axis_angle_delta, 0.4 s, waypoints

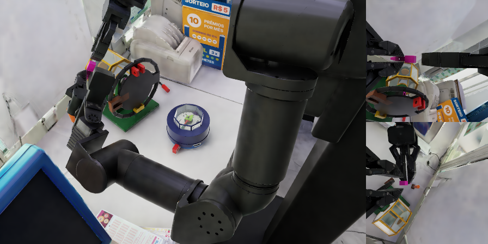R 472 93 334, 42 30 -86, 54 -84 -3, 27. L 497 126 266, 61 -77 -19, -73 -45 -52, 12. Camera -21 596 847, 27 -58 -77, -90 -43 0

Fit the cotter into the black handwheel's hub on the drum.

right position: 1.6 1.1 -3.3; gripper: 2.6
left rotation: -0.46 -0.46 0.76 0.1; gripper: 0.1
